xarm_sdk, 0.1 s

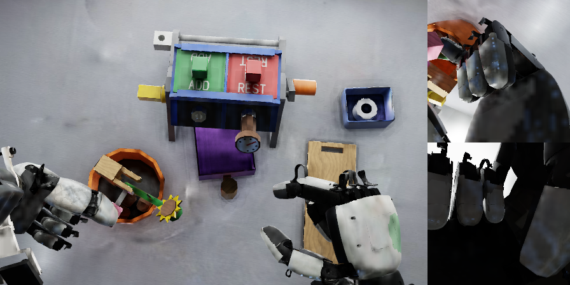R 351 -42 174, 17 98 -3, -94 16 -31, 35, tips 44 104 69, 46 44 74, 27 74 5, 40 74 -9, 51 73 -27. L 335 177 100, 40 -87 -30, 12 37 -92, 16, tips 36 -93 67, 35 -50 69, 12 -75 5, 24 -76 -10, 38 -78 -26. Camera 229 24 890, 27 3 -96, 11 -99 0
right.set_servo_cartesian([351.4, -41.6, 173.8, -95.1, 72.2, -14.8])
right.set_gripper_position(307)
right.move_thumb(43.7, 103.6, 68.6)
right.move_index(45.7, 43.6, 74.4)
right.move_middle(26.9, 74.4, 4.6)
right.move_ring(40.2, 74.2, -8.9)
right.move_little(51.3, 72.9, -27.0)
left.set_servo_cartesian([335.3, 177.4, 100.0, -107.9, 14.8, -160.2])
left.set_gripper_position(141)
left.move_thumb(36.0, -93.4, 67.5)
left.move_index(34.8, -50.4, 69.0)
left.move_middle(12.3, -74.6, 4.9)
left.move_ring(24.2, -76.4, -9.7)
left.move_little(38.0, -77.5, -25.9)

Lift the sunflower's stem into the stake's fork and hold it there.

right.set_servo_cartesian([351.4, -41.6, 173.9, -94.9, 72.2, -14.7])
right.set_gripper_position(362)
right.move_thumb(43.7, 103.0, 68.5)
right.move_index(45.7, 43.7, 74.3)
right.move_ring(40.2, 74.2, -9.0)
left.set_servo_cartesian([334.6, 176.5, 101.2, -108.1, 14.6, -159.6])
left.set_gripper_position(0)
